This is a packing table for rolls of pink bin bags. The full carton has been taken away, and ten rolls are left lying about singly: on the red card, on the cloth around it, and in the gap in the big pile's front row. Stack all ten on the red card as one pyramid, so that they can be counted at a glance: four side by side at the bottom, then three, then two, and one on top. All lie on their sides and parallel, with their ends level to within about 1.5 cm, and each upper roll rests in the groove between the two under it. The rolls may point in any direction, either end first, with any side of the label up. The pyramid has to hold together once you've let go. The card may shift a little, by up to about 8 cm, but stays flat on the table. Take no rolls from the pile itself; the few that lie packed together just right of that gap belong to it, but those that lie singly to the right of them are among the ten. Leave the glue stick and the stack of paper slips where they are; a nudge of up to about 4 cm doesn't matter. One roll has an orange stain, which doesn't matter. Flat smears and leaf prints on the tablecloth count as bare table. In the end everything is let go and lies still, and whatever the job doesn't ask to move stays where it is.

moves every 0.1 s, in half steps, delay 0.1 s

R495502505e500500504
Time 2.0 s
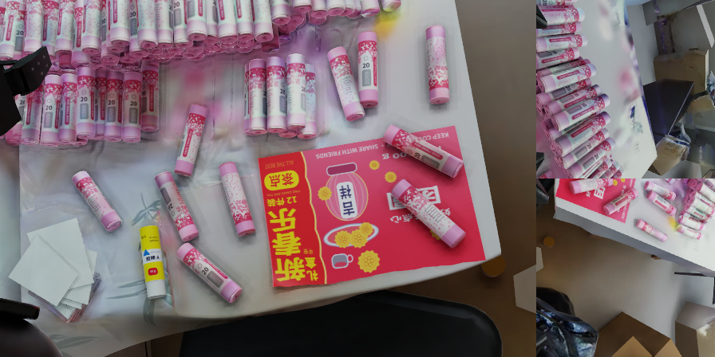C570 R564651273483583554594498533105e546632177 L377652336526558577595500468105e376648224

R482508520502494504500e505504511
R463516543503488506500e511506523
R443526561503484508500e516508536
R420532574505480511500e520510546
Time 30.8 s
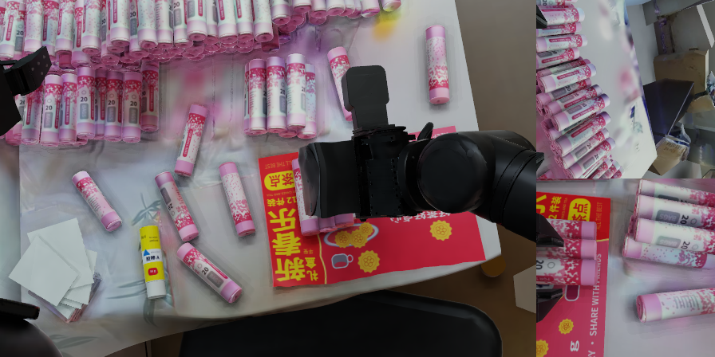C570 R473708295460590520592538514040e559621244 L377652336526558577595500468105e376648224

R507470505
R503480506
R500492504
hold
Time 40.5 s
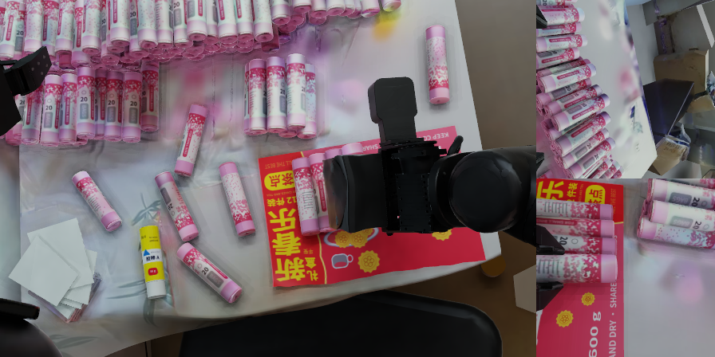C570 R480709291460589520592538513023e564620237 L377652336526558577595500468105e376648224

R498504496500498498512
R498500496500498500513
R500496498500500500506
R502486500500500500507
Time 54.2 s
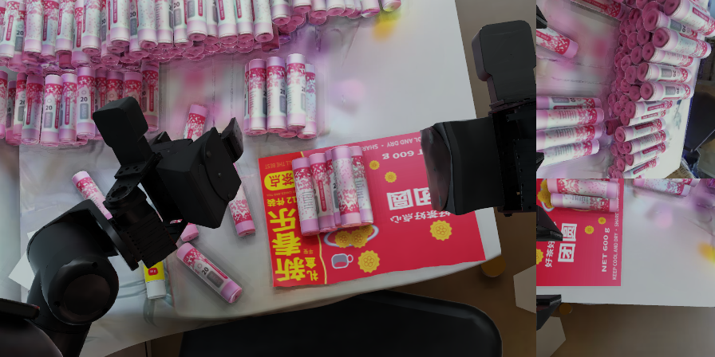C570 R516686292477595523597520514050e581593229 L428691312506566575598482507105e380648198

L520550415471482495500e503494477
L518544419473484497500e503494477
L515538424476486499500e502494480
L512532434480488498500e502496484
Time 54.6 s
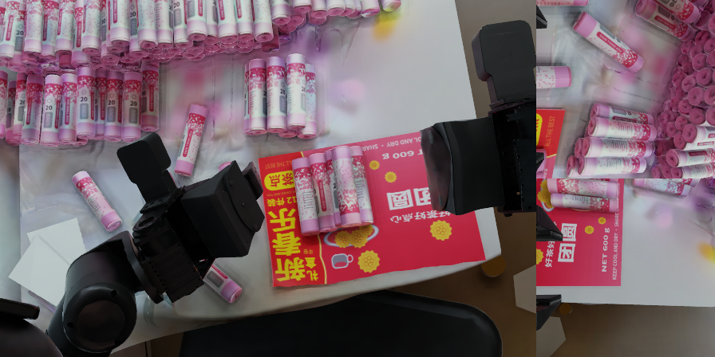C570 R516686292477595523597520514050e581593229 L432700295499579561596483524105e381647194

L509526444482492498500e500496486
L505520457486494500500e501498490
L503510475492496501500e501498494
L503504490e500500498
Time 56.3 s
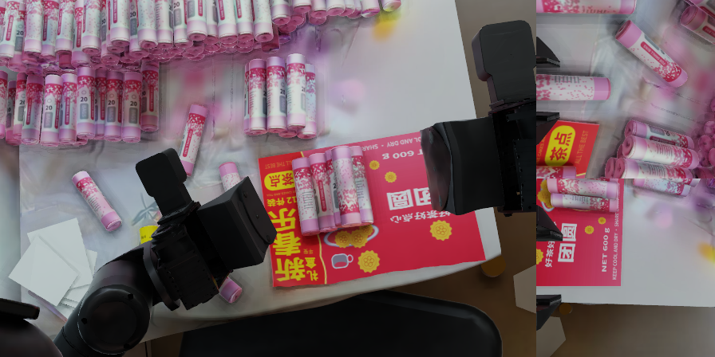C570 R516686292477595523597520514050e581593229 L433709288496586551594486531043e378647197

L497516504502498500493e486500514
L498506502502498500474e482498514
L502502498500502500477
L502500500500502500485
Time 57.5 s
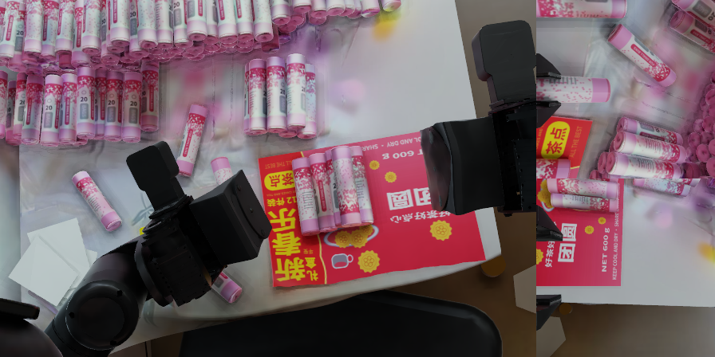C570 R516686292477595523597520514050e581593229 L432704289496586551594486531019e374647201

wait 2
L523498503502502496500e503502508
L579496507504510483500e513510527
L640492505507518473500e526514547
L663488500507522471500e533516558
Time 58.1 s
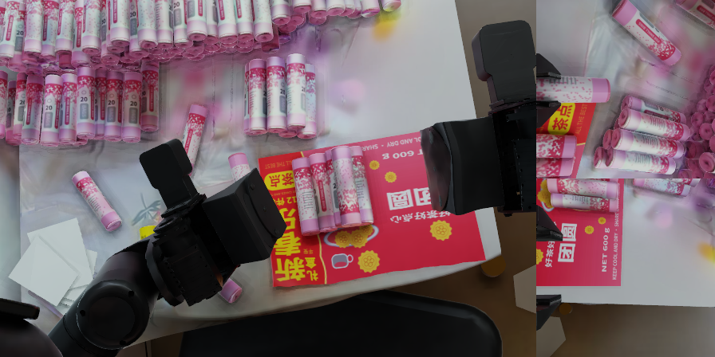C570 R516686292477595523597520514050e581593229 L443703290505585553594478527019e376648204

L648486494505522473500e531512557
L598490492504516483500e521506538
L540498495503508496500e508502515
L508502499
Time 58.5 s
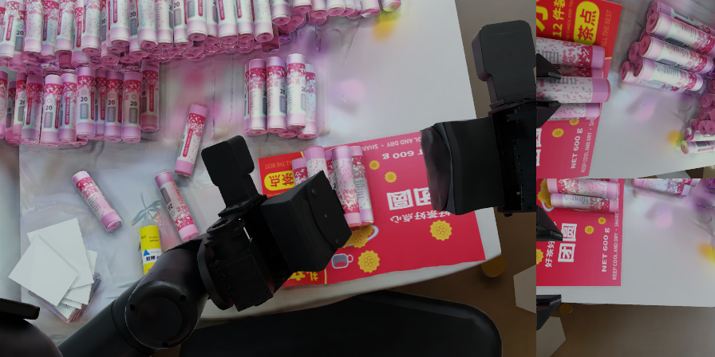C570 R516686292477595523597520514050e581593229 L468701289524581554592463514019e381650213

hold
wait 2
L498512504
L499522508
L499520506
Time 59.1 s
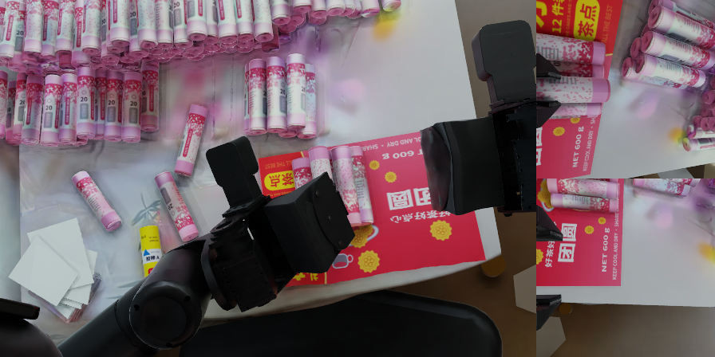C570 R516686292477595523597520514050e581593229 L468702290525580554592463513019e381650214

L500508504
L502502502
L502500502500500498516e493498513
L502500500500500500516e492498515
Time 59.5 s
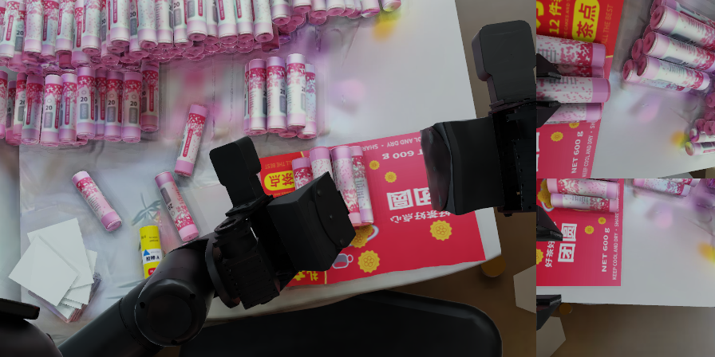C570 R516686292477595523597520514050e581593229 L468704290525580554592463514021e382650215

L500498500500500500515
L502496498500500500507
L498492498500500500508
L498488498500500500505
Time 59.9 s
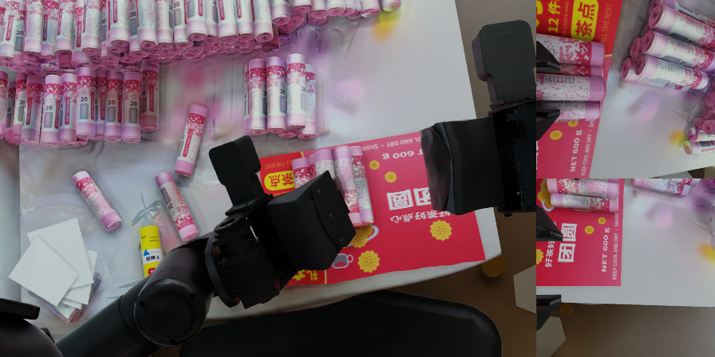C570 R516686292477595523597520514050e581593229 L468703291525580555592463513038e381650216

L496484498
L496482498
L498490498e490498513
Le492498513
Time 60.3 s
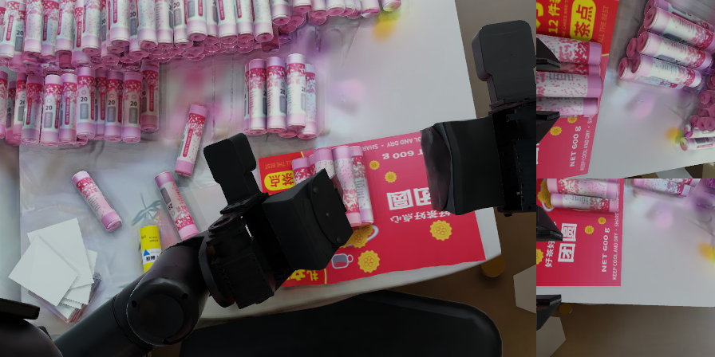C570 R516686292477595523597520514050e581593229 L468700290525580555592462514042e380650216

hold
hold
hold
hold
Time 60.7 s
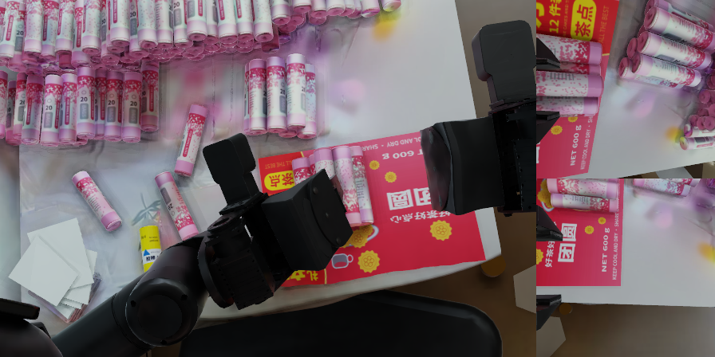C570 R516686292477595523597520514050e581593229 L468700290525580555592462513042e379649217

hold
L489502493496494498500e497500490
L459508475490480497500e485496461
L419516449483464494500e473488425
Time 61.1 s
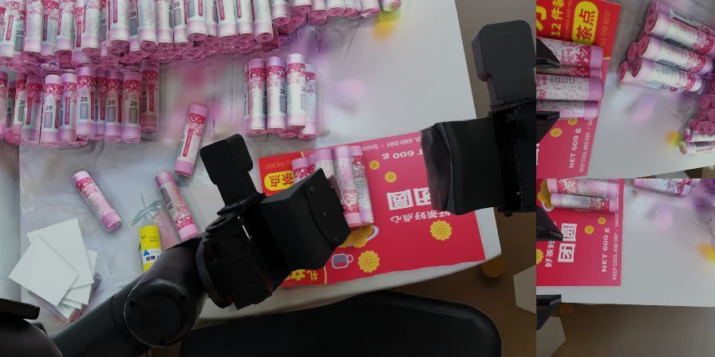C570 R516686292477595523597520514050e581593229 L466700289523581554591462518042e378649215

L388520425477450495500e461478396
L366518405473442497500e458464384
L362512396476444499500e456452386
L371504399478448501500e457446398
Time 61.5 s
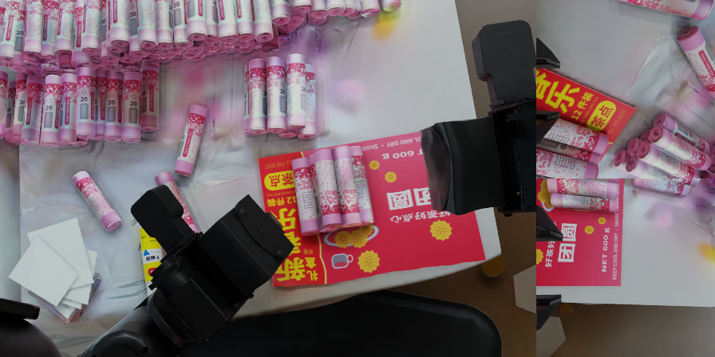C570 R516686292477595523597520514050e581593229 L442704274507589546576466555042e371644196

L395496416480460502500e469452423
L435494447488476501500e480466452
L475496479496490500500e492486481
L495498495
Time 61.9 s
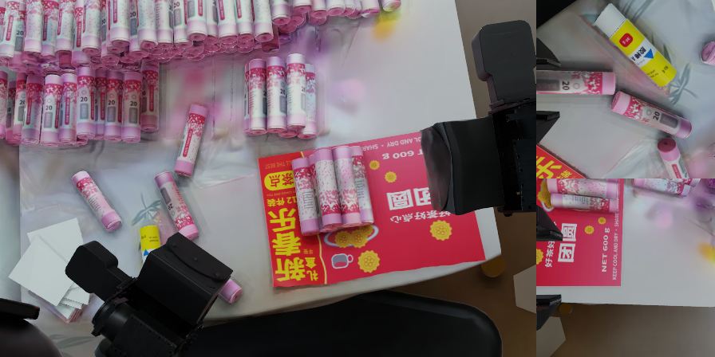C570 R516686292477595523597520514050e581593229 L424704260495593536561474575042e365636183

hold
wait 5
L500518504
L499534510
L497538510
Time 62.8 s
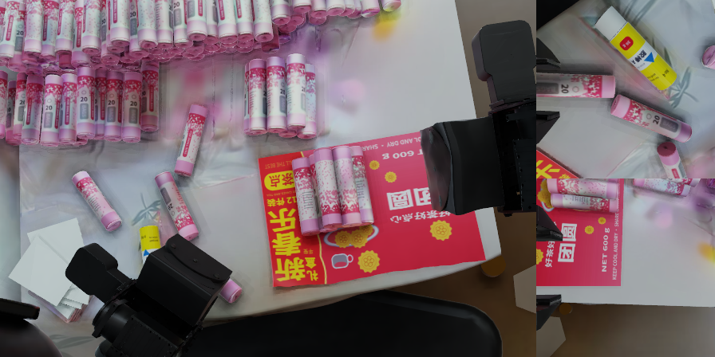C570 R516686292477595523597520514050e581593229 L423706260495593536560474575042e365636182

L495532509
L496524502500500500495
L498516502500500500495
L500508502500500500474
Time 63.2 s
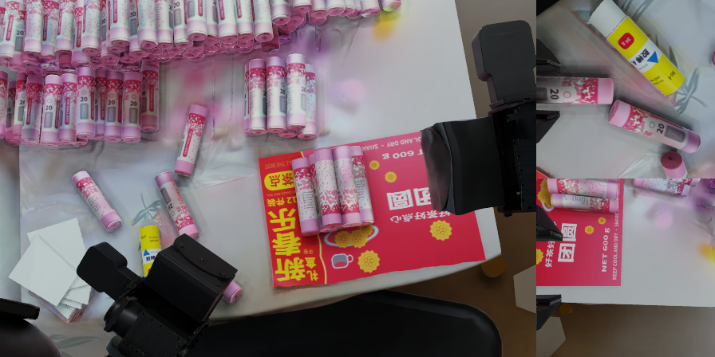C570 R516686292477595523597520514050e581593229 L423712261495593535561474575039e366637183

L500502504500500500476
L500500504500500498485
L500500502500500498491
L500484502500500500491
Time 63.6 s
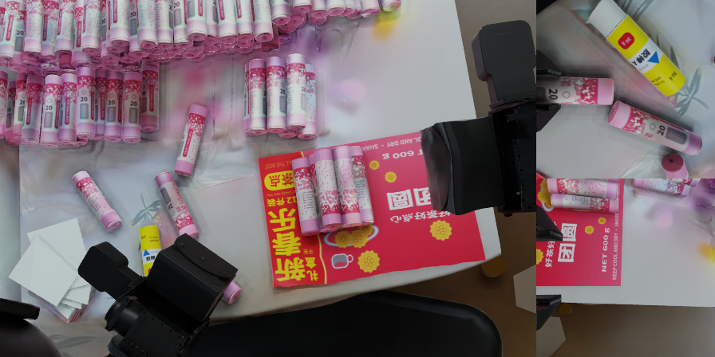C570 R516686292477595523597520514050e581593229 L423712261496593535560474575024e366637184

L500468502500500500491
L507442505
L511426507e505496489
L511450507e507498489
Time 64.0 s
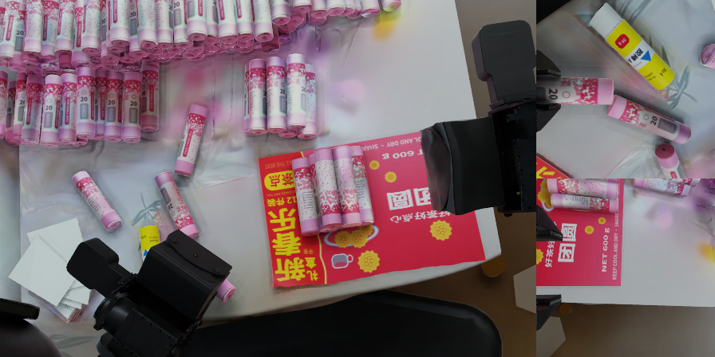C570 R516686292477595523597520514050e581593229 L423704261495594535561475576024e365636183

L502484504
hold
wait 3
L511504507502504500490e503504506
L538512528503518496490e506518530
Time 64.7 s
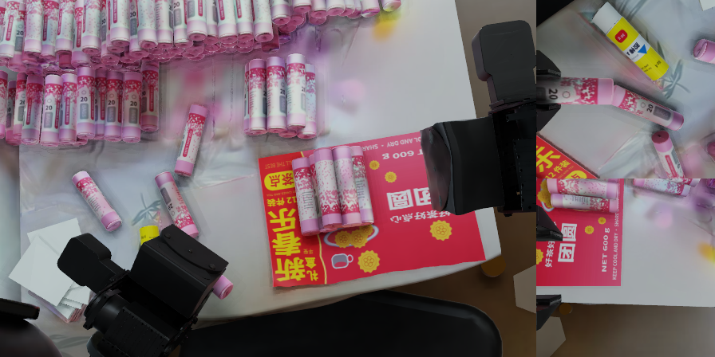C570 R516686292477595523597520514050e581593229 L424700262496593536561474575024e366637184

L571520554505534493490e509534561
L592520576507546491490e513542589
L607516584509556489490e515540609
L605508586509558491490e517534621
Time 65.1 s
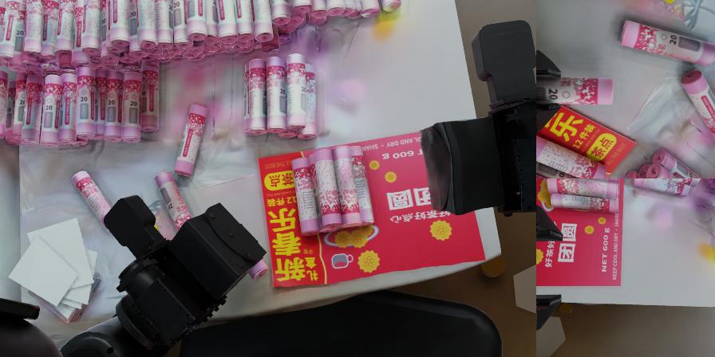C570 R516686292477595523597520514050e581593229 L440704272512592537577468555024e368642196

L596498577509556491490e517524621
L580490565507550491490e515512609
L558488549505538495490e513504587
L534490532504522498490e509500555
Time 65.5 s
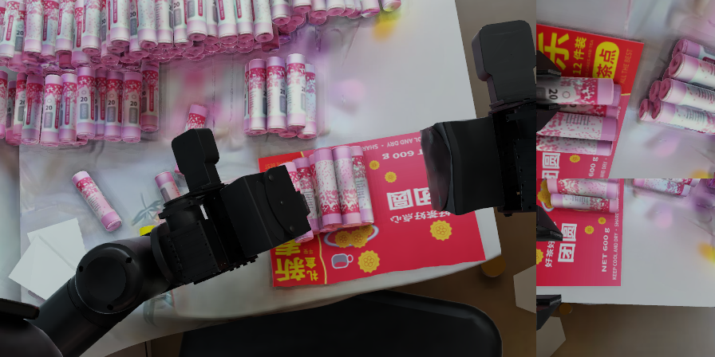C570 R516686292477595523597520514050e581593229 L459704285532589533589460520024e371647217

L514496514502510498490e503500524
L502500504
hold
hold
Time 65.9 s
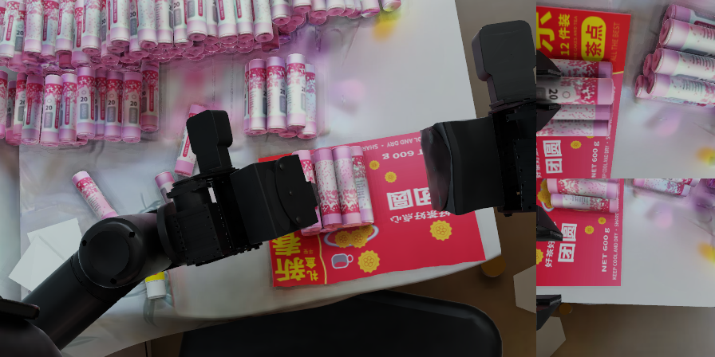C570 R516686292477595523597520514050e581593229 L462703288535588531590459513024e372647223

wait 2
L504508502
L506514501
L506512499
L504506502
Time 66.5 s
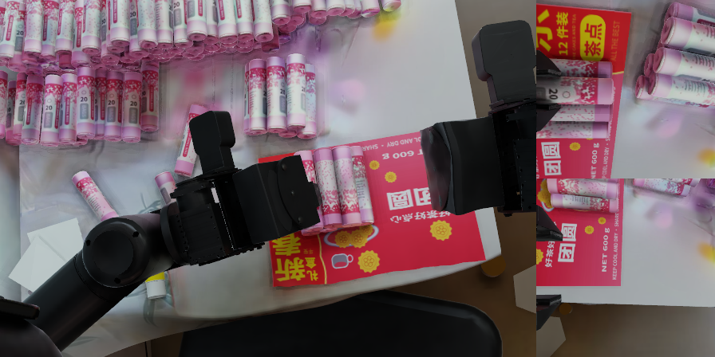C570 R516686292477595523597520514050e581593229 L462704288536588531590459513024e372647223

L502502502500500502514
L500500502500500502511
L500496500500500500512
L500494500500500500506
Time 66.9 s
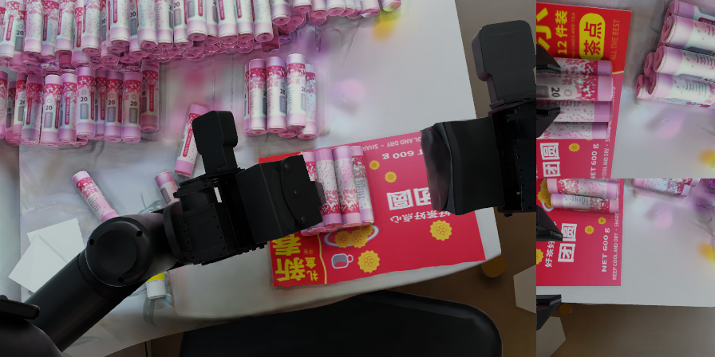C570 R516686292477595523597520514050e581593229 L463705288535588531590459513034e373647224

L498488500500500500507
L498480498500500500505
L496474500
L496472498
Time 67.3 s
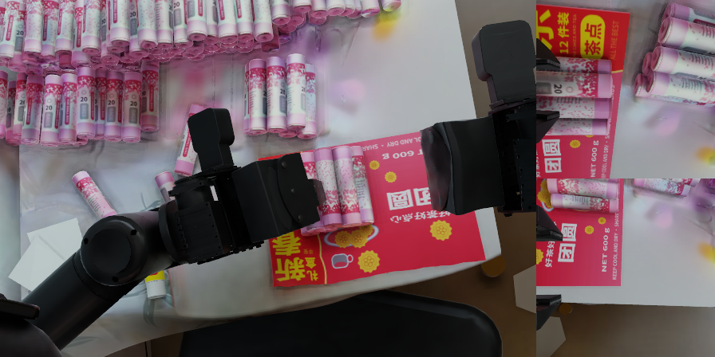C570 R516686292477595523597520514050e581593229 L462702288535588531590459513041e372647224

L498482498
L500494498
hold
hold
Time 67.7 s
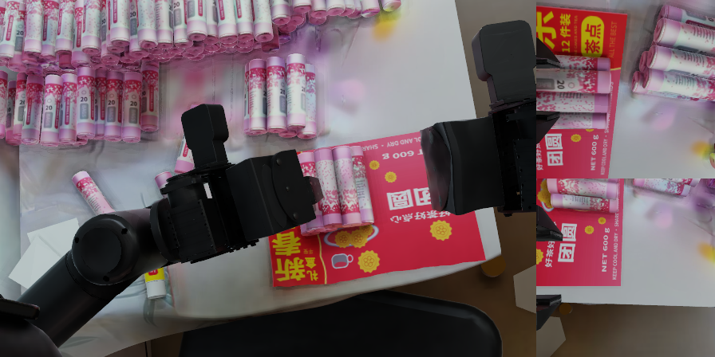C570 R516686292477595523597520514050e581593229 L462699288535588531590459513042e371647224

L495502505502500502500e498500498
L476506521506506503500e492496503
L453510544513512508500e483492508
L425514563516514514500e475488513
L408514570516518516500e470484518
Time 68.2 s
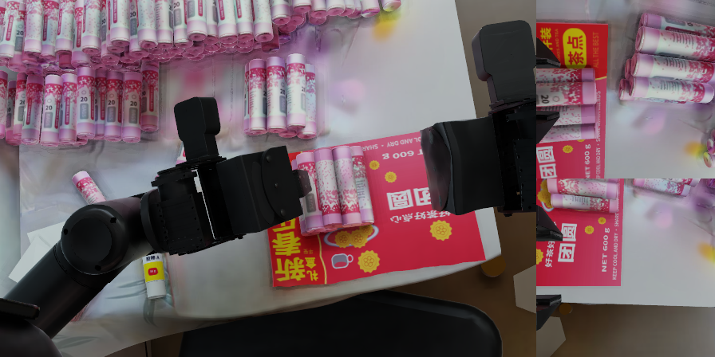C570 R516686292477595523597520514050e581593229 L456700294534588534593462504042e369645225

L388516572514518518500e466482516
L375516564511518521500e464480516
L370514554507518521500e464478516
L372510542502516520500e467480514
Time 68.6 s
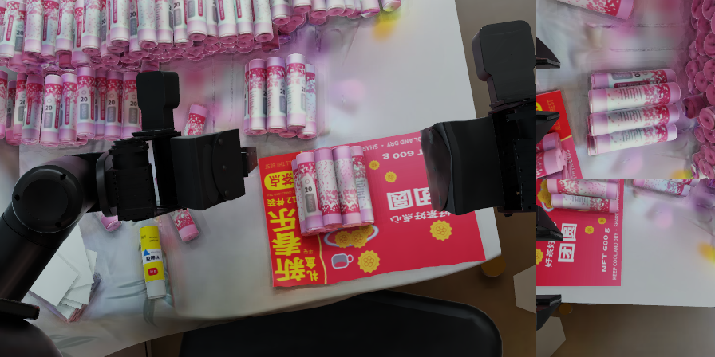C570 R516686292477595523597520514050e581593229 L433704306528589537596475487042e362642228

L385504530498512516500e473482511
L410500519497506512500e481486508
L443498513499502508500e489492505
L478500505e497496504
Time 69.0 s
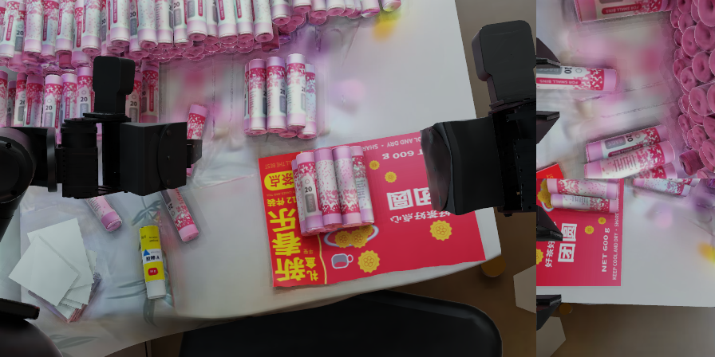C570 R516686292477595523597520514050e581593229 L412705311521592534597485479042e357639230

L496500502
hold
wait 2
L501512508
L504524514
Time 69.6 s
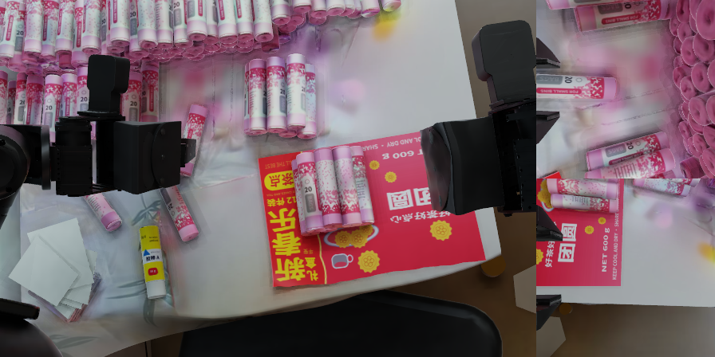C570 R516686292477595523597520514050e581593229 L411705311521592534597486479042e357638231

L505530511
L505530507
L500522504500502500495
L500516502500502500495
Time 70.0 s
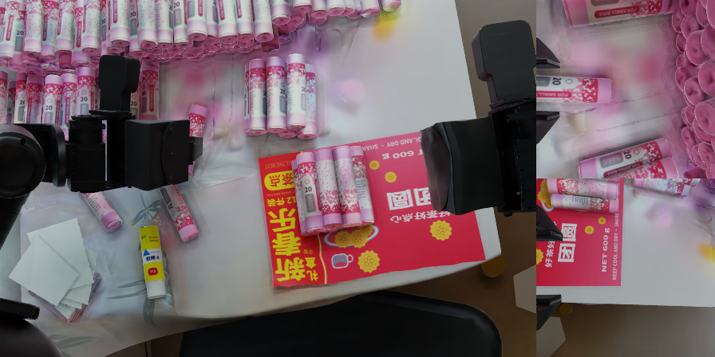C570 R516686292477595523597520514050e581593229 L412711313521592534597486479041e358639232

L498508500500500502474
L500502500500500500476
L502500500500500500485
L500500500500500500495
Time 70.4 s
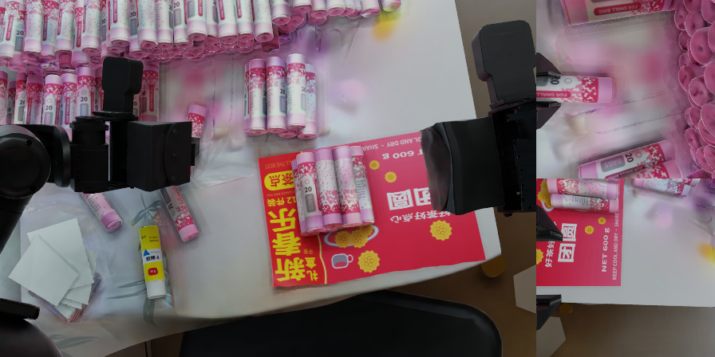C570 R516686292477595523597520514050e581593229 L411712313521592534597486478021e358639232

L500476500500500500495
L502452500500500500495
L514422498502500500505
L525404493
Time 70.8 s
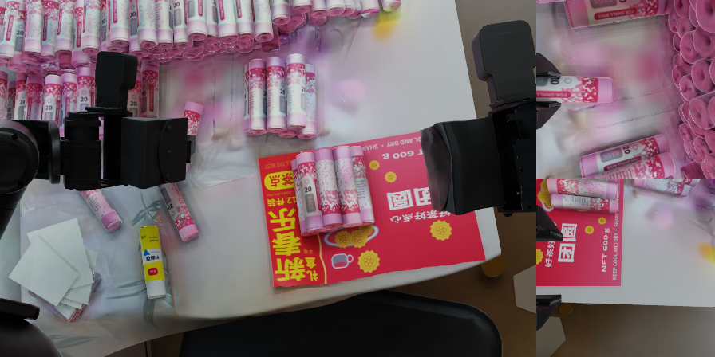C570 R516686292477595523597520514050e581593229 L412706313520592533597487479021e358639233

L534396494
L530396494
L530396496e484480530
L532396494e469468540
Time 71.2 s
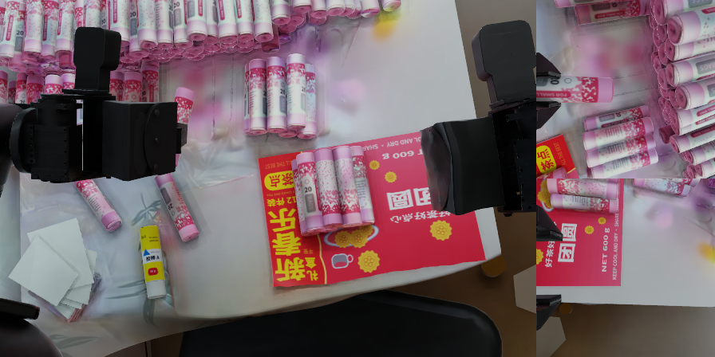C570 R516686292477595523597520514050e581593229 L418685310520592533597486479021e360639235

L518440496
L510484499
hold
hold
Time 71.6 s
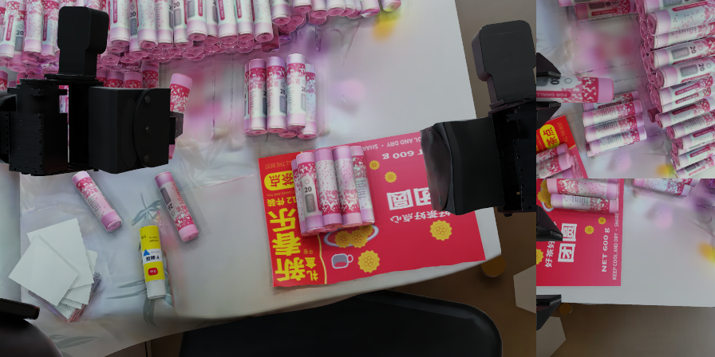C570 R516686292477595523597520514050e581593229 L421675310521592534597486478021e357636239

hold
L506508499498498500500e506504499
L527528493496492500500e519516494
L554550483496486500500e540530485
L581570466494482499500e557540475
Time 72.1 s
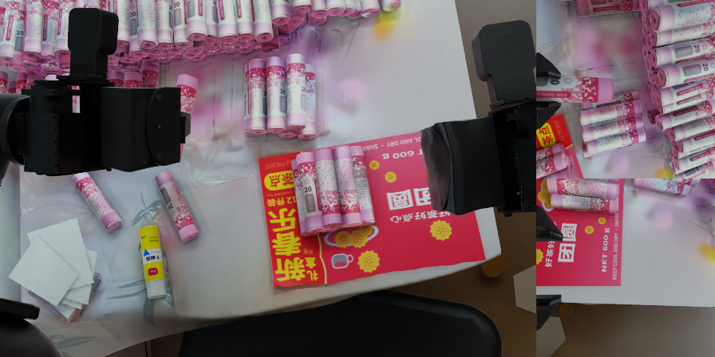C570 R516686292477595523597520514050e581593229 L424678310519592534598487483021e360638238

L601576455492480499500e573544467
L618570445494480499500e582544462
L628556440498478496500e587538457
L625538436499480494500e585532451
